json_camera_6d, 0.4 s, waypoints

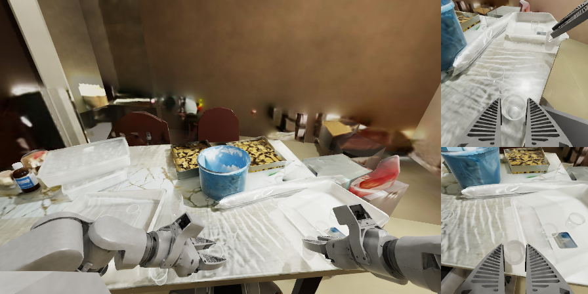R 281 284 535, -13 38 92, 98 -9 18, 44. L -11 323 542, 60 44 67, 54 39 -75, 52. Base. Camera 586, 0 -89 -46
{"right": {"position": [0.281, 0.284, 0.535], "rotation": [-0.151, -0.921, 0.359, 0.979, -0.090, 0.181], "gripper": 0.044}, "left": {"position": [-0.011, 0.323, 0.542], "rotation": [0.587, -0.810, 0.009, 0.543, 0.386, -0.745], "gripper": 0.052}, "base": [0.000, 0.000, 0.000]}

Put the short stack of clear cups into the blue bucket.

{"right": {"position": [0.283, 0.218, 0.504], "rotation": [-0.152, -0.924, 0.350, 0.979, -0.092, 0.182], "gripper": 0.039}, "left": {"position": [-0.012, 0.279, 0.515], "rotation": [0.586, -0.810, 0.018, 0.543, 0.376, -0.751], "gripper": 0.046}, "base": [0.000, 0.000, 0.000]}
